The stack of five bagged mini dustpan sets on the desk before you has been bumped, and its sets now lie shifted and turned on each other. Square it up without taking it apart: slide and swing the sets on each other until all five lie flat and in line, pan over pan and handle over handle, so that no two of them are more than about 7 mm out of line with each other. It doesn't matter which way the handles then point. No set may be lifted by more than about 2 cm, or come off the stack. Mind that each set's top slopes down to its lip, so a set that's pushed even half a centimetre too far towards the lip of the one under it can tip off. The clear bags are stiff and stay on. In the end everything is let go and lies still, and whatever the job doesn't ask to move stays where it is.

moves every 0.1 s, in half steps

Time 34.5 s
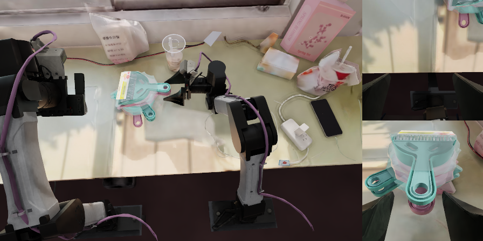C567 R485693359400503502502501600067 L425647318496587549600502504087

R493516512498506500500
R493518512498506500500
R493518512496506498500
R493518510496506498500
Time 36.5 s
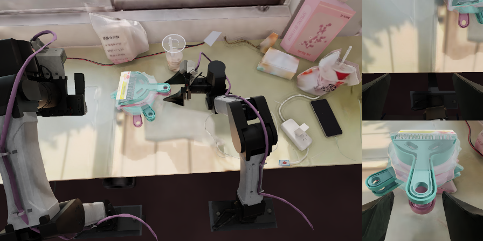C567 R485694359400503502502502600067 L425647318496587549600502504087

R493514512500506500500
R493516512498506500500
R493518512496506498500
R493518512496506498500
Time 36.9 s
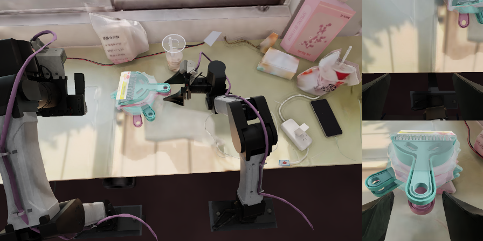C567 R485694359400503502502502600067 L425647318496587549600502504087

R493516512498506500500
R493512514502506500500
R493514512500506500500
R493516512498506500500
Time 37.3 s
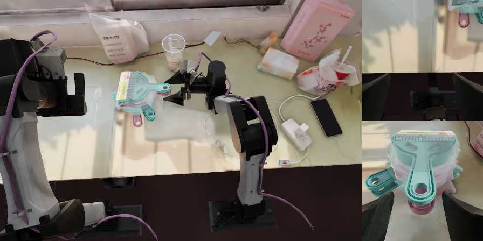C567 R485693359400503502502501600067 L425647318496587549600502504087

R493516512498506500500
R493518512498506500500
R493518512496506498500
R493518512496506498500
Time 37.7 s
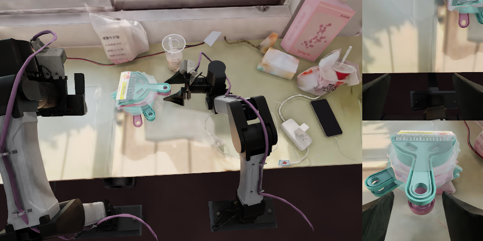C567 R485694359400503502502501600067 L425647318496587549600502504087

R493516512498506500500
R493512512500506500500
R493514512500506500500
R493516512498506500500
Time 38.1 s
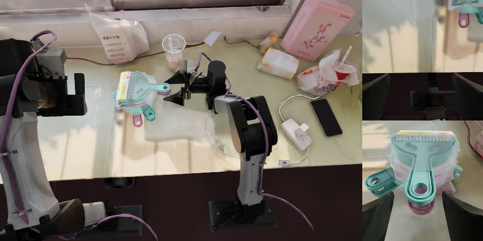C567 R485693359400503502502500600067 L425647318496587549600502504087

R493516512498506500500
R493518512496506500500
R493518512496506498500
R493518512496506498500
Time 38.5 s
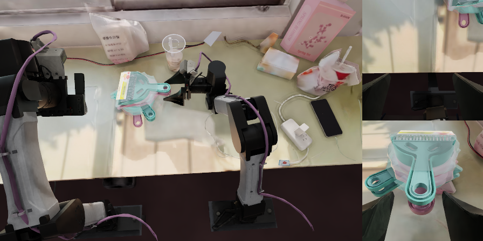C567 R485694359400503502502502600067 L425647318496587549600502504087

R493516512498506500500
R493512514502506500500
R493514512500506500500
R493516512498506500500
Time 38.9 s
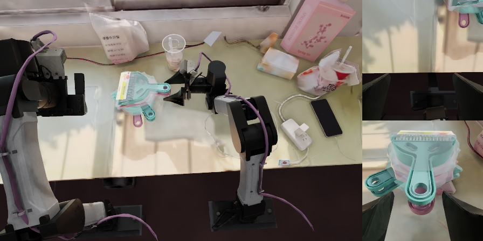C567 R485693359400503502502501600067 L425647318496587549600502504087

R493516512498506500500
R493518512498506500500
R493518512496506498500
R493520510496506498500
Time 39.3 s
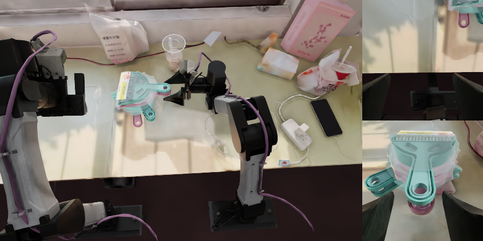C567 R485693359400503502502501600067 L425647318496587549600502504087

R493518512498506500500
R493514512500506500500
R493516512498506500500
R493518512496506500500
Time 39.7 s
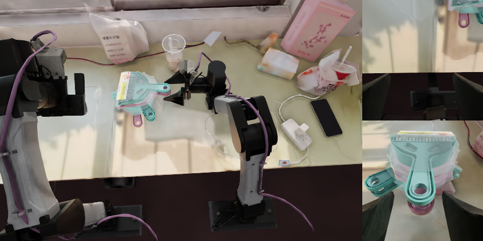C567 R485693359400502502502500600067 L425647318496587549600502504087

R493518512496506498500
R496532504492506497500
R498540500490508497500
R498544498490508497500
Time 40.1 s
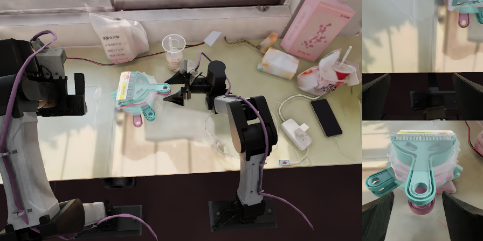C567 R485694359400503502502501600067 L425647318496587549600502504087

R498550502490508497500
R497552508490510497500
R495536512494510498500
R495516514498510498500
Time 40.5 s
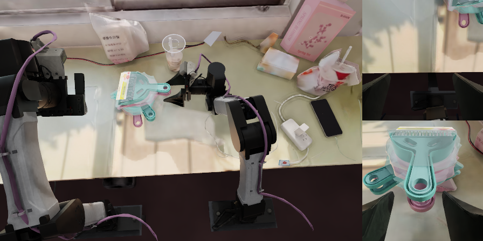C567 R485695359400503503503502600067 L425647318496587549600502504087

R495512512498510498500
R495512510498508500500
R495510510500508500500
R495512510500508500500
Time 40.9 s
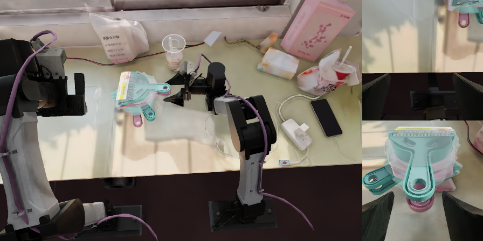C567 R485695360400503503503501600067 L425647318496587549600502504087

R495514508498508498500
R495514508498508498500
R495514508498508498500
R495512508500508500500
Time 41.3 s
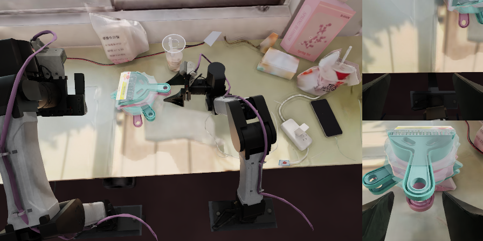C567 R485696360400503503503502600067 L425647318496587549600502504087

R495512508498508500500
R495512508498506500500
R495514508496506498500
R495514508496506498500
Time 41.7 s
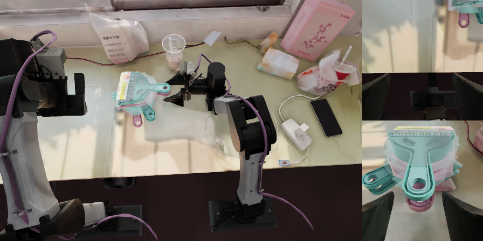C567 R485696360400503503504502600067 L425647318496587549600502504087

R495512508498508500500
R495508510502508500500
R495510508500508500500
R495514508498506498500
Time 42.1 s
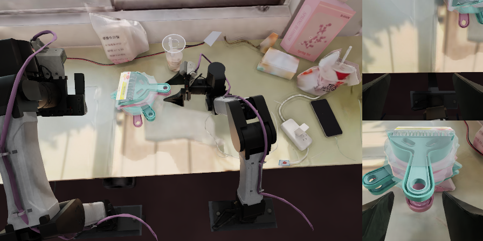C567 R485695360400503503504501600067 L425647318496587549600502504087

R495514508496506498500
R495512508498506500500
R495508510502508500500
R495510510500508500500
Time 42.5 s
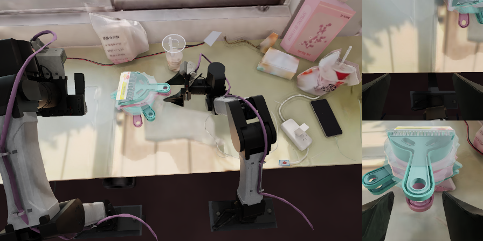C567 R485696360400503503504501600067 L425647318496587549600502504087

R495512508498506500500
R495512508498506500500
R498512504498504500475
R498512500496502500475
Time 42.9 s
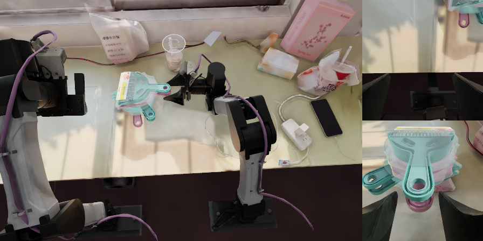C567 R485695360400503503504501600050 L425647318496587549600502504087

R498512500496502500482
R498512502496502500495
R498512502
R498512502
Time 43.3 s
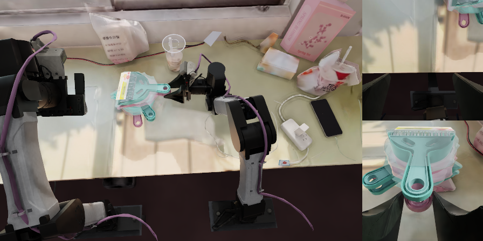C567 R485695360400503503503501600039 L425647318496587549600502504087

R498512502
R498512502
R498512502498504500481
R498514502498504500481
R498514502496504498485
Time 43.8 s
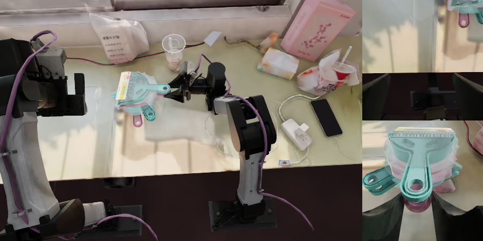C567 R485695360400502503503501600037 L425647318496587549600502504087

R500514500496502498485
R500514500496502498485
R497472508506502500490
R495430516516502503490
R494444504512514503490
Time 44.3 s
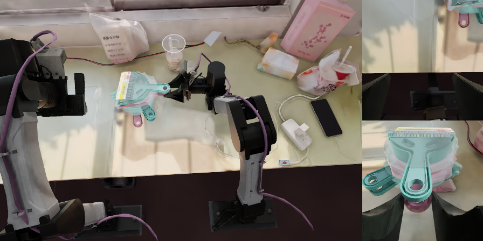C567 R485694360400503503503502600037 L425647318496587549600502504087

R495458492510526503490
R490466477508536503490
R488476473504542502490
R486476479504548502490
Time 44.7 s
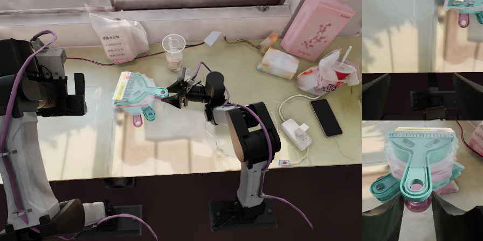C567 R483693354401503516516500599037 L425647318496587549600502504087

R489470485506552504490
R489468489506556504490
R491468491506556504490
R492470493506558504490
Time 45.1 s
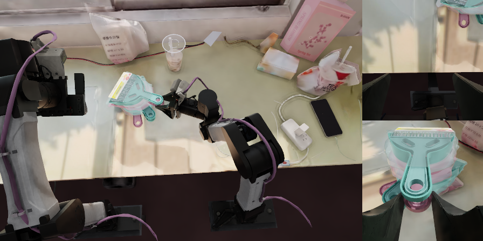C567 R478694347407504537537501593037 L425647318496587549600502504087

R494468496506558506490
R494468498506560506490
R496468500506560506490
R496468500508560507490
